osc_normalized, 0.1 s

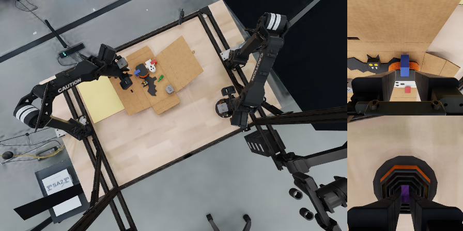R -220 -301 79, 2 -1 -100, -98 17 -2, 10. L 182 97 74, 4 -49 -87, 100 8 0, 30. Camera -201 4 871, 8 -3 -100, -43 -90 -1

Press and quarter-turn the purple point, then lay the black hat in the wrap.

[-0.005, 0.003, -0.010, 0.000, 0.000, 0.000, 1.00, 0.000, 0.000, 0.000, 0.000, 0.000, 0.000, 0.23]
